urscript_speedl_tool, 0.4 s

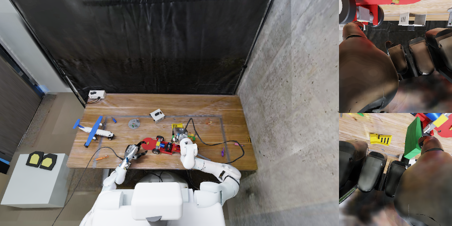R 44 1149 553, -26 96 7, -25 0 -97, 26, tips -27 -143 238, -26 -179 240, -7 -144 142, 13 -146 138, 32 -150 128. L -161 1294 536, 71 54 45, -20 -45 87, 50, tips -38 139 234, -38 200 235, -12 152 144, 5 158 133, 24 162 123. Camera 1373, 2 83 55, 100 -2 0

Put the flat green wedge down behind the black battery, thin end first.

speedl(in_tool([0.025, 0.003, 0.094, -0.01, 0.00, 0.01]), a=5) # right
rq_move(255) # right
set_thumb([0.000, 0.000, 0.000]) # right
set_index([0.000, 0.000, 0.000]) # right
set_middle([0.000, 0.000, 0.000]) # right
set_ring([0.000, 0.000, 0.000]) # right
set_little([0.000, 0.000, 0.000]) # right
speedl(in_tool([0.000, 0.000, 0.000, 0.00, 0.00, 0.00]), a=5) # left
rq_move(115) # left
set_thumb([0.000, 0.000, 0.000]) # left
set_index([0.000, 0.000, 0.000]) # left
set_middle([0.000, 0.000, 0.000]) # left
set_ring([0.000, 0.000, 0.000]) # left
set_little([0.000, 0.000, 0.000]) # left
